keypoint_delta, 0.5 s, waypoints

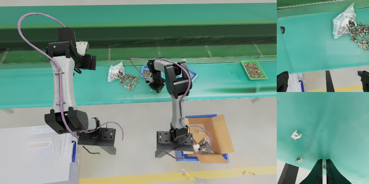R 154 878 493, 19 96 -21, 73 1 69, 4. L -258 587 482, 1 88 48, 100 2 -5, 90. Camera 894, 2 87 48, 100 -2 0

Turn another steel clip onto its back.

R500500498506498500499498493 L500500500
